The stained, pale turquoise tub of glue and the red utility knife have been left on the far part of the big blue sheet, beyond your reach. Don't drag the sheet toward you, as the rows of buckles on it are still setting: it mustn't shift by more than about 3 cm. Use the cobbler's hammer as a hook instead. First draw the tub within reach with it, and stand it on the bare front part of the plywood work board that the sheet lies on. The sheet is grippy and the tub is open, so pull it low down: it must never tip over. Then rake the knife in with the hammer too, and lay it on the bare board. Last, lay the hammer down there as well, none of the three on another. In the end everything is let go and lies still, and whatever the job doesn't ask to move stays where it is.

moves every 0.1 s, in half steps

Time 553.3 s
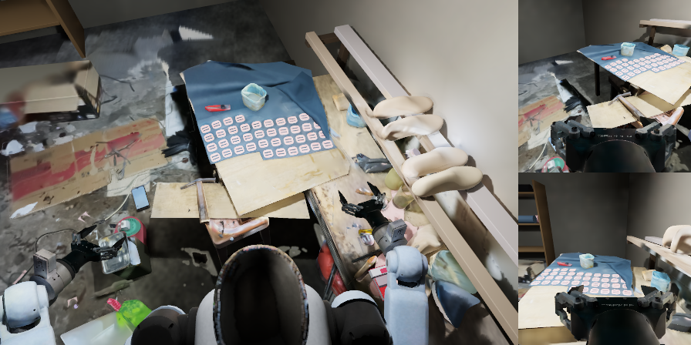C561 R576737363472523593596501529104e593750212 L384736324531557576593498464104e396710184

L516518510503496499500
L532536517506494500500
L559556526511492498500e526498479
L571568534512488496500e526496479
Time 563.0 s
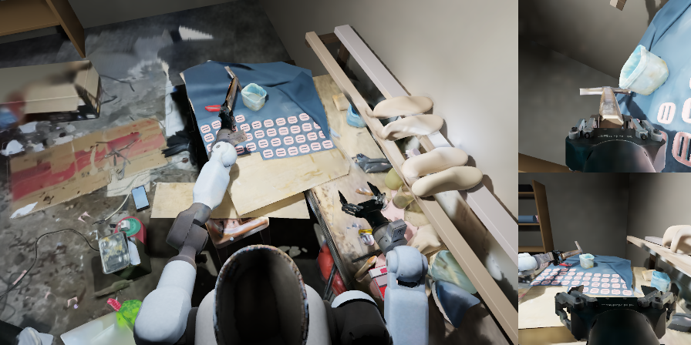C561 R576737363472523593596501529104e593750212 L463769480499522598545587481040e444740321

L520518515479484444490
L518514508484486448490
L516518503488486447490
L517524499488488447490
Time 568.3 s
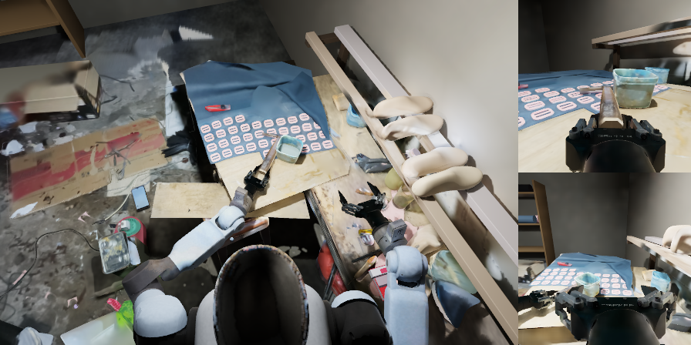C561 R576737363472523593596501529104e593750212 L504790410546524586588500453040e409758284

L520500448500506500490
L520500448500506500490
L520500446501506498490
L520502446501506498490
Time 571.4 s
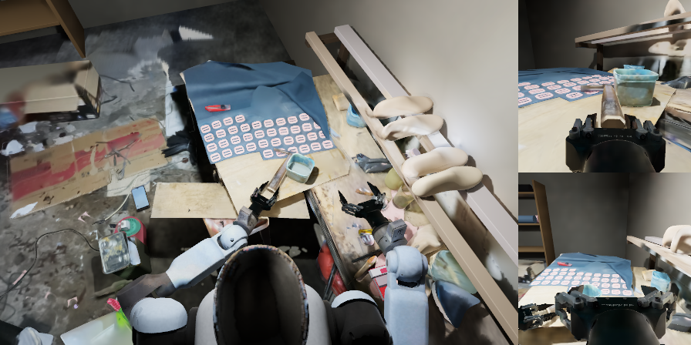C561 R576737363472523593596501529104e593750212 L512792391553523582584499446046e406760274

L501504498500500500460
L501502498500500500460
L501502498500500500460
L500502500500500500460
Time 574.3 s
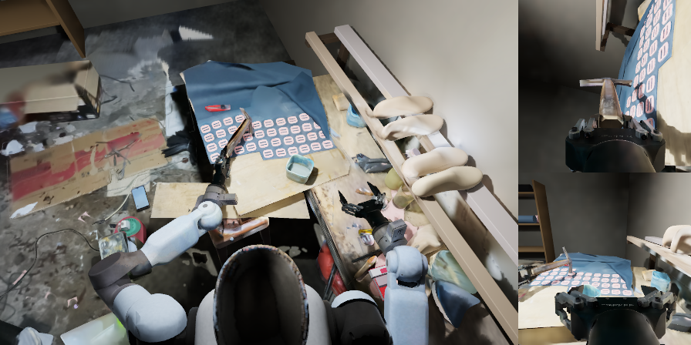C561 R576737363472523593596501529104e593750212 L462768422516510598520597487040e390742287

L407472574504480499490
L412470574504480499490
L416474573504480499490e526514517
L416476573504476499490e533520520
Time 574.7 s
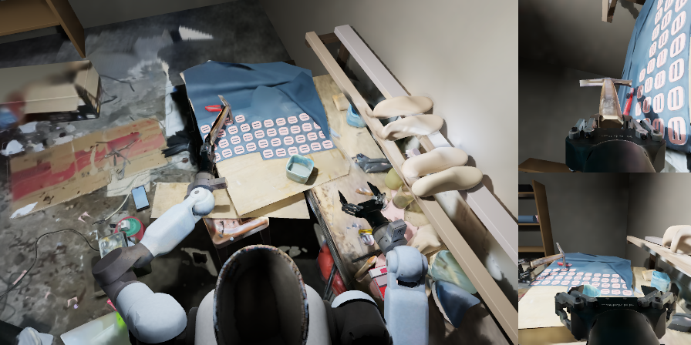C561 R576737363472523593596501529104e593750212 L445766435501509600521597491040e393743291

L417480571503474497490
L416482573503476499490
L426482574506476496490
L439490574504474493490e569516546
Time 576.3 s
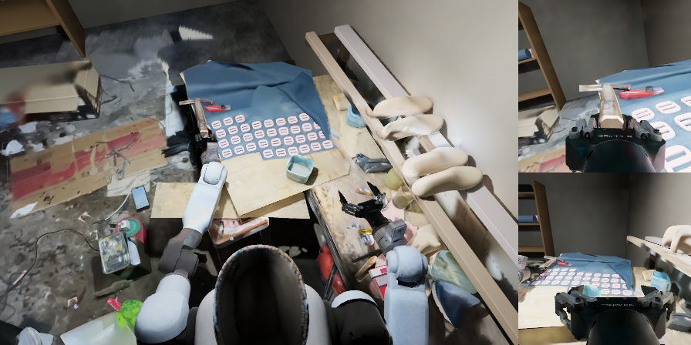C561 R576737363472523593596501529104e593750212 L434787458476527593596520519040e435757303

L504522499510498459490
L504518499510498465490
L504508499506500481490
Le491498501
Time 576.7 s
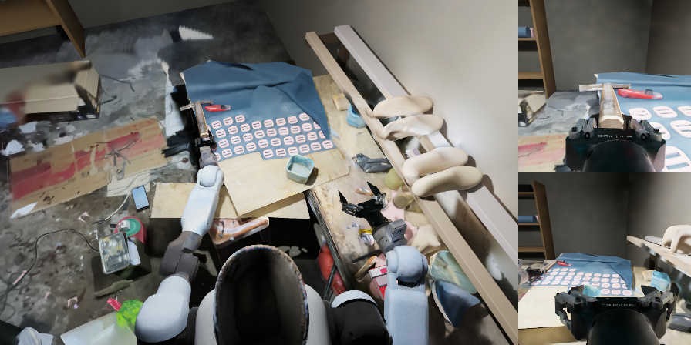C561 R576737363472523593596501529104e593750212 L434791458481526594598500520040e436758301

L504496501e491496503
L503494503
L503492503
L503492503
L503494503
L503494503
L503494503
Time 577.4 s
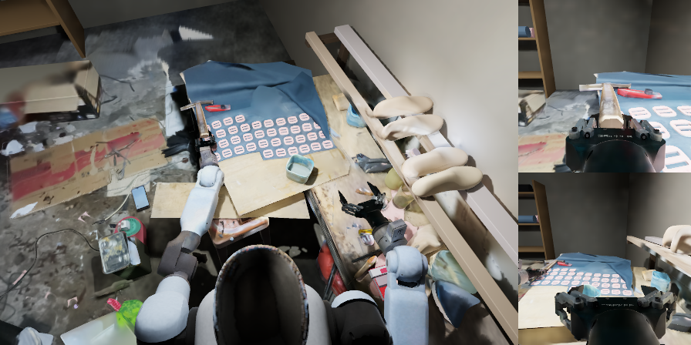C561 R576737363472523593596501529104e593750212 L434791458481526595598500520040e435758301

L501494503
L499496502
L500496500
L500496500
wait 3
L510502495497498497490
L520504490495498496490
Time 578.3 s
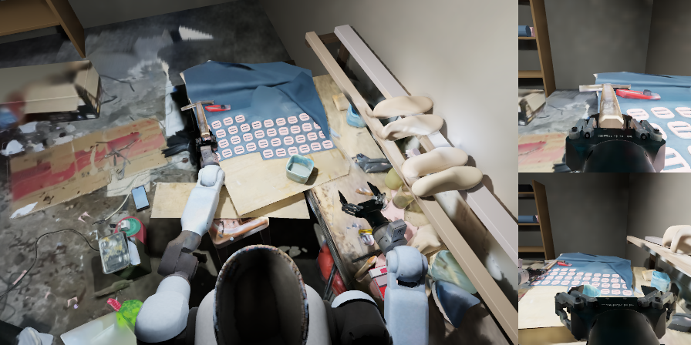C561 R576737363472523593596501529104e593750212 L436790458481527594598500520040e435758301

L527506484
L527508477499502497490e484506486
L530508468499506497490e468510477
L534508463499510502490
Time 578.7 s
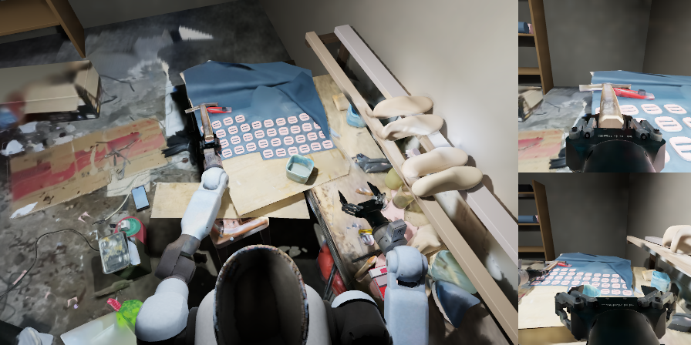C561 R576737363472523593596501529104e593750212 L441790453483528594598498519040e432759298

L537508458499512502490
L538506456500514500490
L534506455498514499490e460510463
L533506452498512499490e457506464
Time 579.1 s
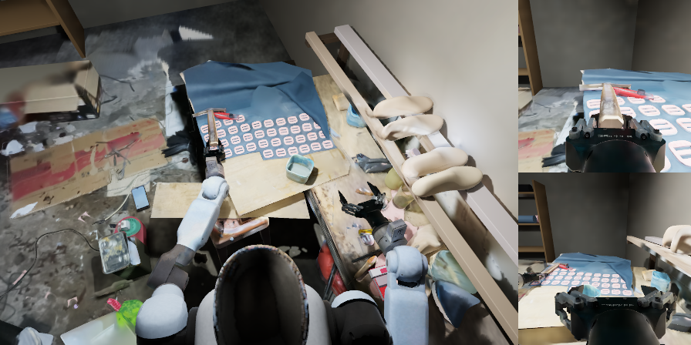C561 R576737363472523593596501529104e593750212 L447790445491528596599498510040e426762290

L535504446499514502490
L538506439499516502490
L534506436498516499490
L534504436498516499490
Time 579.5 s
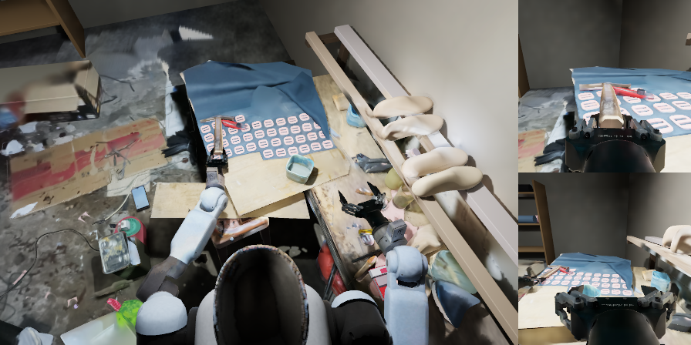C561 R576737363472523593596501529104e593750212 L453791435499528596600498501040e420764282

L534504436500514500490
L533506433500514500490
L531504432500514500490
L529504434498514499490
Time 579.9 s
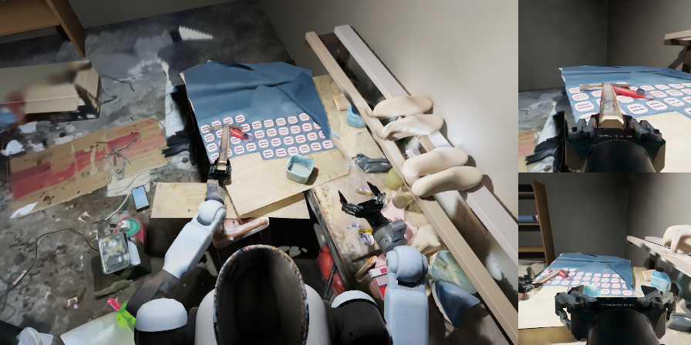C561 R576737363472523593596501529104e593750212 L459791421510528596600498490040e413765271

L529504434498512499490
L529504432500512500490
L530506430500512500490
L528506429498512499490e486500442
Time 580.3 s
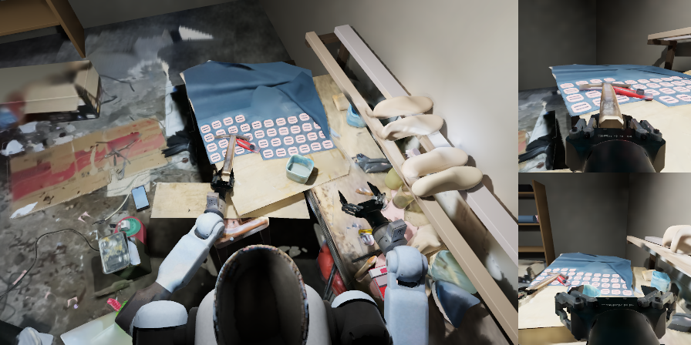C561 R576737363472523593596501529104e593750212 L465791408518528594598498482040e407764261

L528504429498512499490e488500441
L524504430500510500490
L520504433499510502490
L524504434498510499490
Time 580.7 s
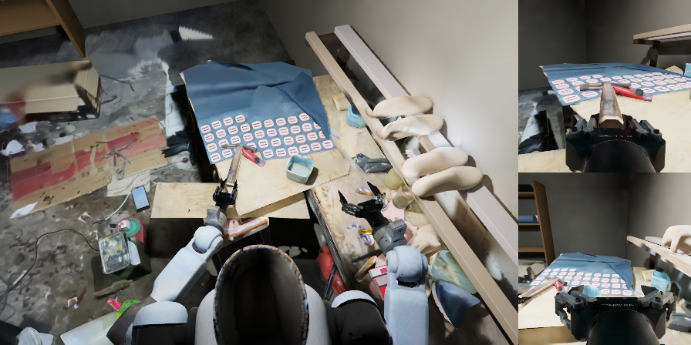C561 R576737363472523593596501529104e593750212 L469791395524528593597498475040e404763251

L525504439498508499490
L523506438500508500490
L523506438500508500490
L523506438497508501490e493490453
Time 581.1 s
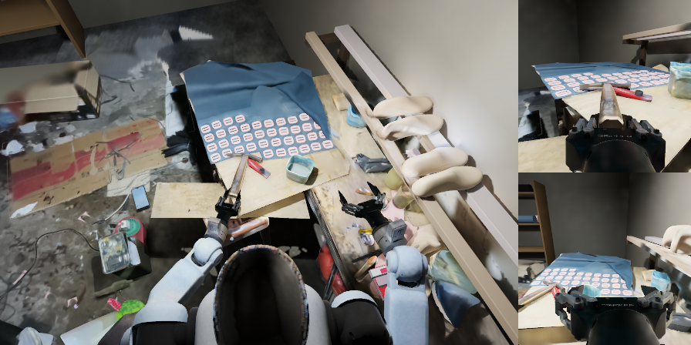C561 R576737363472523593596501529104e593750212 L473791383529528592595499470040e400760244

L523504438498508499490e496492454
L520506439498506499490
L515506448500506500490
L515504456
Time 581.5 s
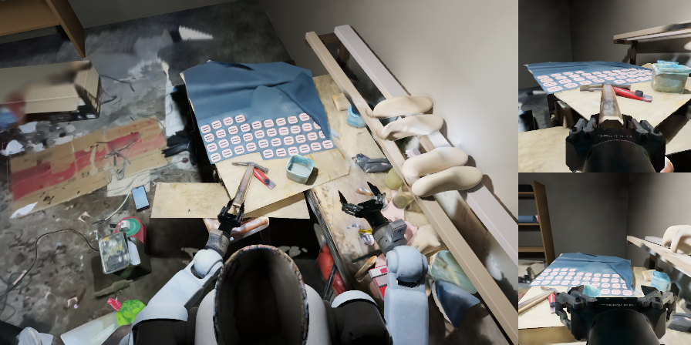C561 R576737363472523593596501529104e593750212 L477791373533528590594498466040e399758237

L509506473
L504504489
L499504497
L499504497
L499504497
L499504497
L499504497
L499504497
L499504497
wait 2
L498504506499496502490
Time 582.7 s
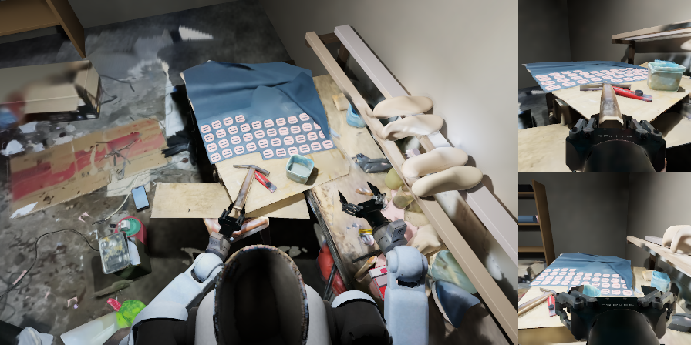C561 R576737363472523593596501529104e593750212 L478791370533528590594498466040e399758235

L496504513500490500490
L494502523500484500490
L492502529502480501490
L495502526502482501490
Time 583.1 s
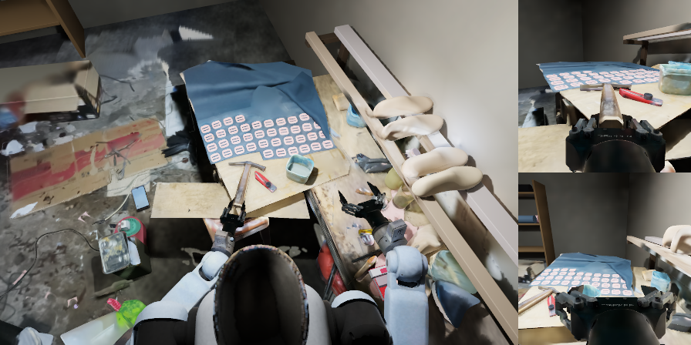C561 R576737363472523593596501529104e593750212 L477791374523527593597498477040e405762236

L498504518500486500490
L498504512500494500522
L498504506500498500522
L497504501500500500520
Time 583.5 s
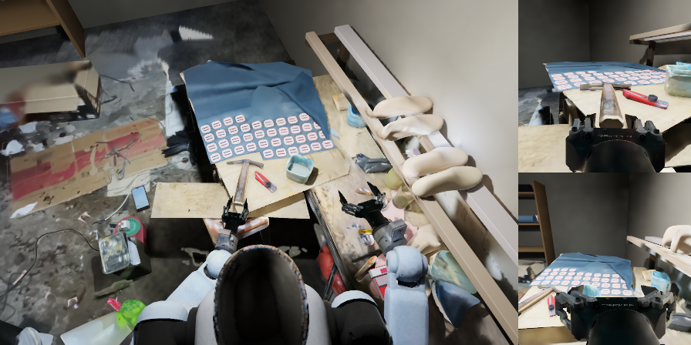C561 R576737363472523593596501529104e593750212 L477792376519527594598498481057e409764236

L497500501500500500507
hold
hold
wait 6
L500482494500500500507
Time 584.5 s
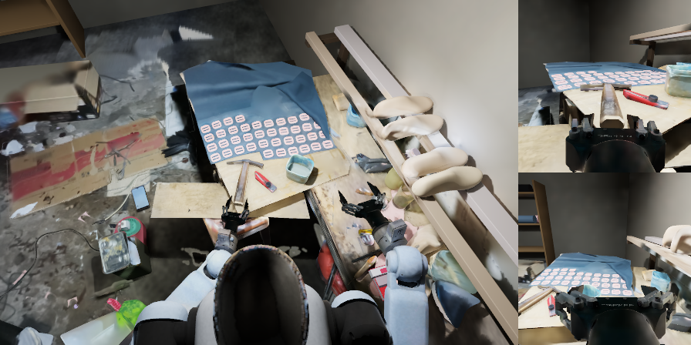C561 R576737363472523593596501529104e593750212 L477792376519527594598498481062e408764236

L498462489500500500507
L494440479503502499516
L491432472503506499513
L483424463500510500524
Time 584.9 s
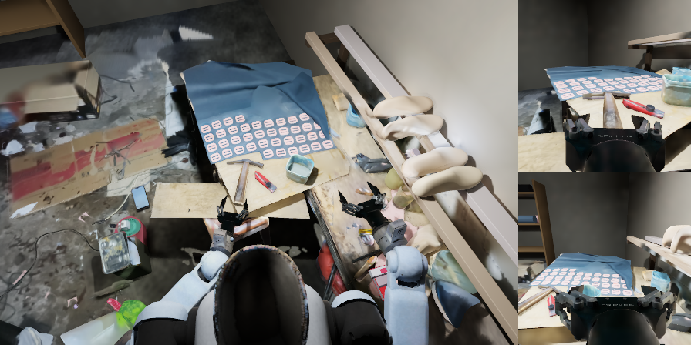C561 R576737363472523593596501529104e593750212 L475781371521527594598499478080e403760233

L477416456500514500518e445454463
L481426464503512499520e455458464
L484446471503508499512
L493474483500504500507
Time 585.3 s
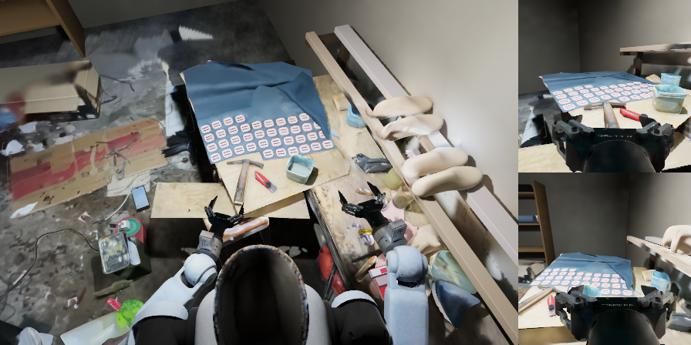C561 R576737363472523593596501529104e593750212 L471769365528527592596499471101e395753228

L500490494
L503498497
hold
hold
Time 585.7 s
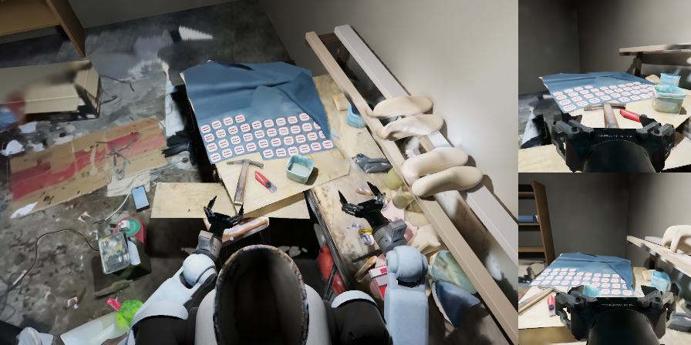C561 R576737363472523593596501529104e593750212 L470768365528527592596499471102e394753228

hold
hold
hold
hold
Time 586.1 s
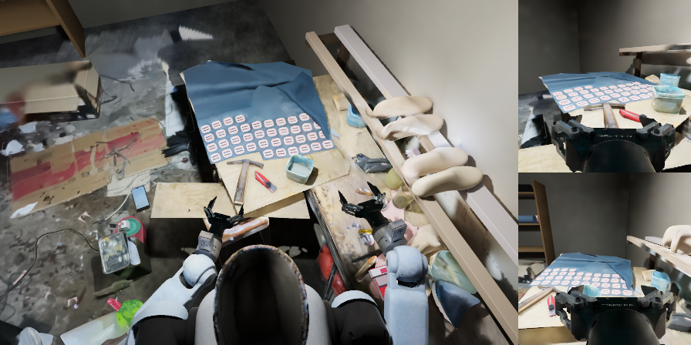C561 R576737363472523593596501529104e593750212 L471768365528527592596499471102e394753228

hold
hold
hold
hold
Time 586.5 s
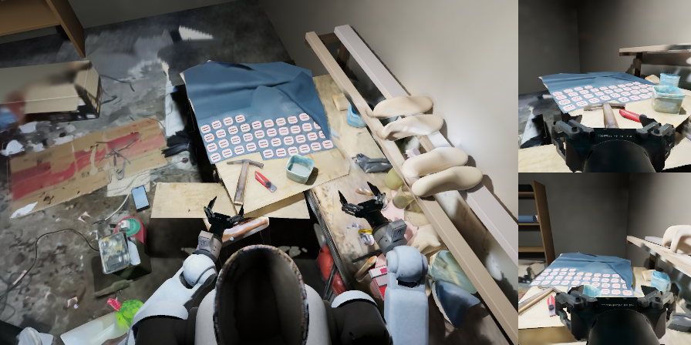C561 R576737363472523593596501529104e593750212 L471768365528527592596499471102e394753228

hold
hold
hold
hold
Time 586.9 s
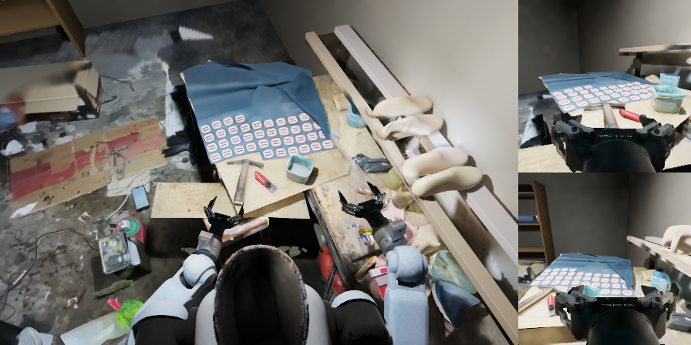C561 R576737363472523593596501529104e593750212 L471768365528527592596499471102e394753228

done
